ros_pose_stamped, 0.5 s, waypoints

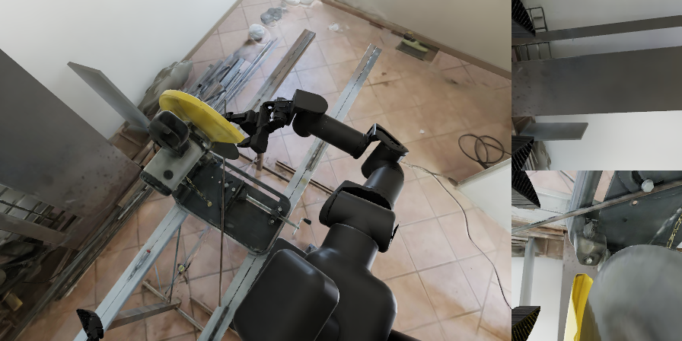R 477 -361 154, 65 40 -64, 66 13 74, 105. L 482 324 292, 93 -28 -24, -29 -96 -1, 105. Camera 134 -17 1025, 19 -31 -93, -85 -53 0
right_pose: {position: {x: 0.4771, y: -0.3614, z: 0.1538}, orientation: {x: 0.532, y: 0.734, z: 0.391, w: 0.159}}
right_gripper: {position: 0.1052}
left_pose: {position: {x: 0.4822, y: 0.3236, z: 0.2916}, orientation: {x: 0.779, y: -0.117, z: 0.611, w: 0.085}}
left_gripper: {position: 0.1052}

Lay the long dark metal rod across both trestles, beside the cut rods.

right_pose: {position: {x: 0.4572, y: -0.3598, z: 0.0968}, orientation: {x: 0.455, y: 0.822, z: 0.306, w: 0.154}}
